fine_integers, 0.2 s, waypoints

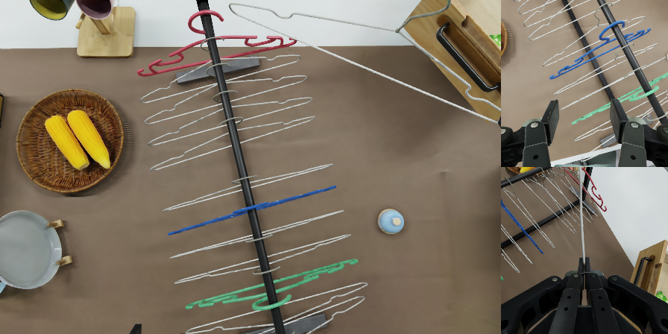R 584 -336 475, 43 52 -74, 87 -47 17, 4. L 324 118 458, 47 -16 -87, -22 -97 6, 54. Camera 467 2 874, 16 0 -99, -2 -100 0
58365,-33581,47461,-23023,-14808,-10121,359,32450,11789,45838,29111,-2923,7634,5364

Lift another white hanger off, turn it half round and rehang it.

48773,-24672,39109,-24646,-12009,-10800,17,35767,7520,48935,29806,1716,8104,5383
